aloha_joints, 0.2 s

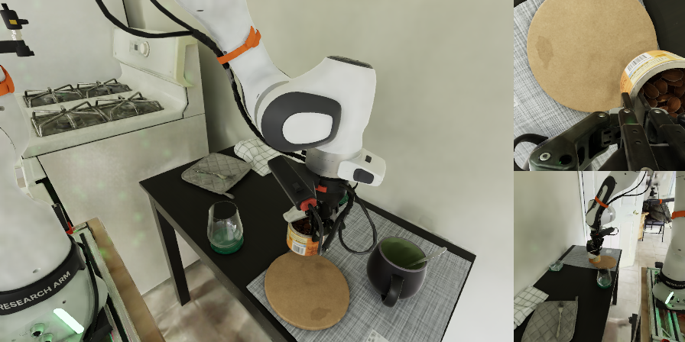R joints -17 11 -10 -137 2 148 -5, 445 -226 115, -1 -1 -100, 42 91 -1, 9. Camera 94 -430 518, 56 63 -53, 75 -66 1
[-0.297, 0.191, -0.169, -2.395, 0.030, 2.587, -0.079, 0.10]

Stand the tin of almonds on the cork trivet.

[-0.343, 0.133, -0.201, -2.455, 0.034, 2.597, -0.167, 0.00]
